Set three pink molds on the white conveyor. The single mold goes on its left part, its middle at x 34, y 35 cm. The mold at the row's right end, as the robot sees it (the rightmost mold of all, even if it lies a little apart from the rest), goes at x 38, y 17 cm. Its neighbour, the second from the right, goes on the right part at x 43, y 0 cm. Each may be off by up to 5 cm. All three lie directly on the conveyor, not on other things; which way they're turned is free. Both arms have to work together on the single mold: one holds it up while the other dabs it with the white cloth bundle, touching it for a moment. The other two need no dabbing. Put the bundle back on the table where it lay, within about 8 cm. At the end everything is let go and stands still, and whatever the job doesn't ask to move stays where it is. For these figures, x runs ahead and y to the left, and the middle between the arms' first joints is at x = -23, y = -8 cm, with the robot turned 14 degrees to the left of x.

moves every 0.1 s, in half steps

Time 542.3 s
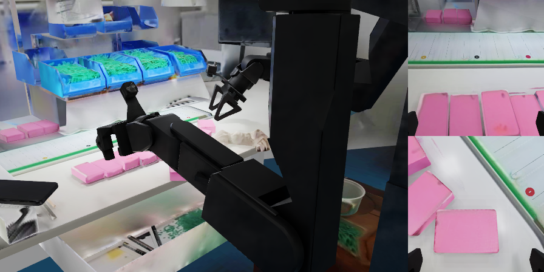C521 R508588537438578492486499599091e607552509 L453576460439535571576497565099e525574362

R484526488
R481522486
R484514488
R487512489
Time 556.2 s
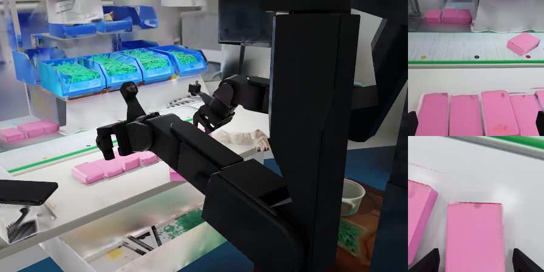C521 R499597518455584530555499584062e597565490 L453576460439535571576497565099e525574362

R492502502
R492502502
R492502502
R493498504
R495498503
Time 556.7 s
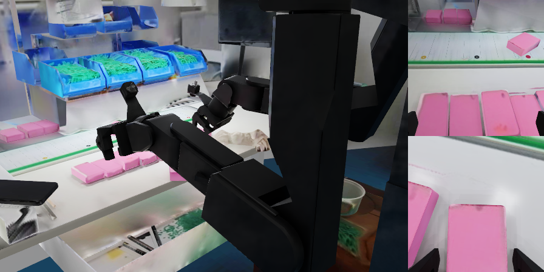C521 R498597518455584530555499584062e596565490 L453576460439535571576497565099e525574362

R496498502
hold
hold
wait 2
R500498500498500501460
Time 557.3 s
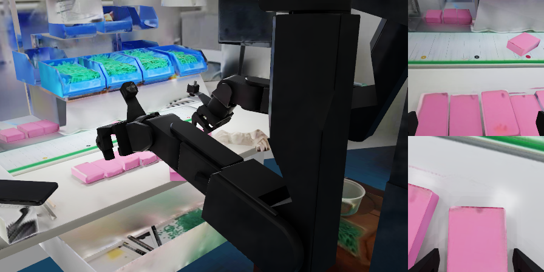C521 R498597518455584530554500584054e596565491 L453576460439535571576497565099e525574362

R500500500498500501460
R501500502501500502460
R501500502500500500460
R503500501500500500460
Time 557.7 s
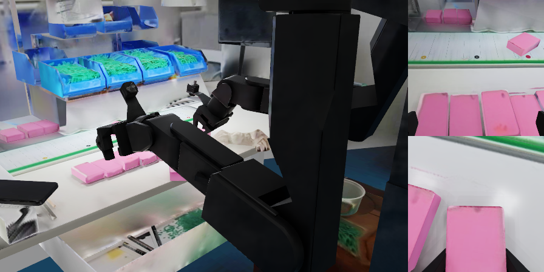C521 R498597518454584530554500584044e596565491 L453576460439535571576497565099e525574362

R502500504500500500460
R504474503
R502448504
R482422521
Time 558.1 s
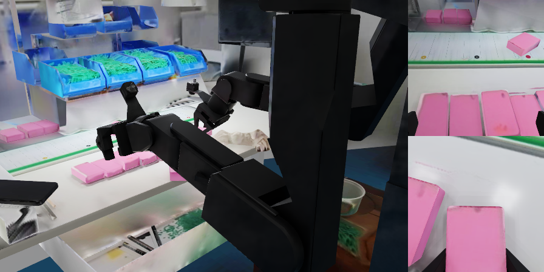C521 R498594517457586527554500584044e595564492 L453576460439535571576497565099e525574362

R464402543507500508490
R451424561507500508490
R452462563503500505490
R458496564
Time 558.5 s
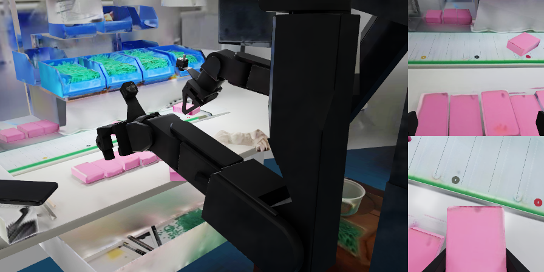C521 R489582527453583530553499585044e587557499 L453576460439535571576497565099e525574362

R458506562
R455500563
R455496563
R457502562
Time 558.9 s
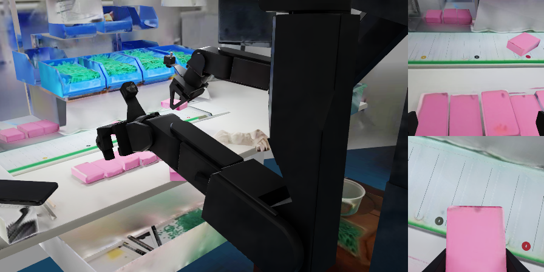C521 R481582537453583530552499585044e578551504 L453576460439535571576497565099e525574362

R460510561
R469514551
R483510532
R493522517
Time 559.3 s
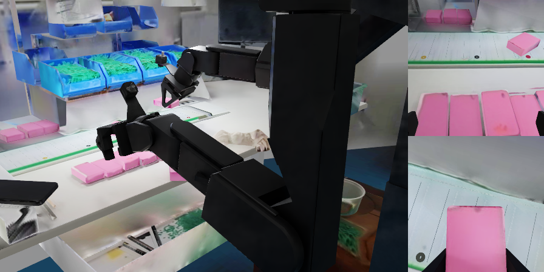C521 R474583546454584530553499585044e570544507 L453576460439535571576497565099e525574362

R495530507
R496530505
R494520506
R494510506
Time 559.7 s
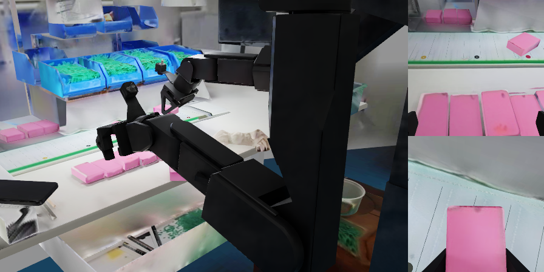C521 R474590548455584530554499584044e569544507 L453576460439535571576497565099e525574362

R496506505
R496506502
R496508502
R496510500
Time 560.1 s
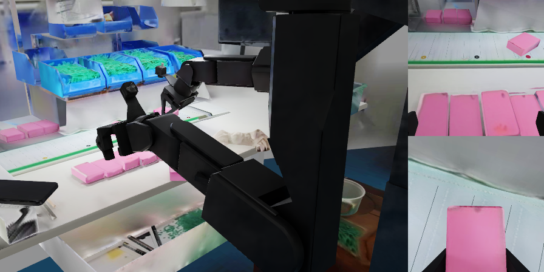C521 R474592548455584530554499584044e568544506 L453576460439535571576497565099e525574362

R496510500
R496504500
R496498500
R496494500
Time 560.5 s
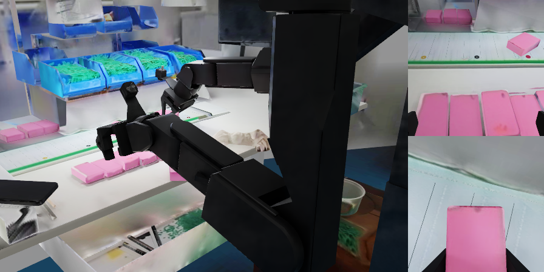C521 R474594548455584530554499584044e568544506 L453576460439535571576497565099e525574362

R496494500
R496494500
R496494500
R498496501
hold
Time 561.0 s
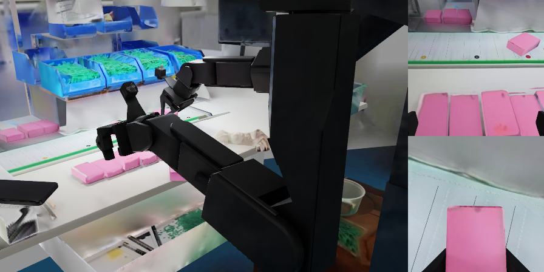C521 R473593548455584530554499584044e568543506 L453576460439535571576497565099e525574362

hold
hold
R500500500500500500528
R500500500500500500528
R500500500500500500525
